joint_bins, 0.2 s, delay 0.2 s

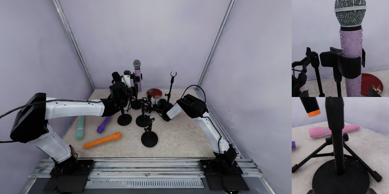R joints 36 145 77 64 -22 0, 453 19 54, 52 85 -7, 85 -52 -4, 57. L joints -54 92 62 32 -46 2, 375 96 320, 99 -14 1, -14 -99 -2, 62. Camera -167 3 662, 76 0 -65, 0 -100 0

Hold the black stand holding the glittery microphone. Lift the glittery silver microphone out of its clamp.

128 128 128 128 128 128 156 128 134 132 133 127 131 170
